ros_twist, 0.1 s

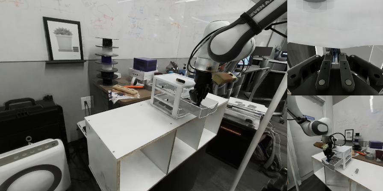R 561 -37 89, 0 0 -100, -1 -100 0, 13. Camera 272 529 359, 71 -60 -38, -62 -78 8

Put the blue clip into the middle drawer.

twist: {linear: {x: 0.000, y: 0.000, z: 0.000}, angular: {x: 0.00, y: 0.00, z: 0.00}}
gripper: {position: 0.003}
